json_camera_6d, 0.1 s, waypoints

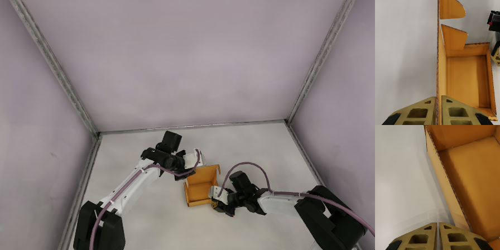R 114 344 842, -69 41 59, 16 -72 68, 0. L 23 179 795, 60 33 73, 17 84 -52, 1. Camera 884, -3 -68 -73
{"right": {"position": [0.114, 0.344, 0.842], "rotation": [-0.702, -0.567, -0.431, 0.162, -0.716, 0.679], "gripper": 0.000}, "left": {"position": [0.023, 0.179, 0.795], "rotation": [0.781, -0.435, -0.449, 0.168, 0.838, -0.519], "gripper": 0.001}}

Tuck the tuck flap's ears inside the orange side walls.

{"right": {"position": [0.114, 0.344, 0.842], "rotation": [-0.702, -0.564, -0.435, 0.158, -0.719, 0.677], "gripper": 0.000}, "left": {"position": [0.023, 0.180, 0.794], "rotation": [0.781, -0.427, -0.456, 0.167, 0.846, -0.506], "gripper": 0.000}}
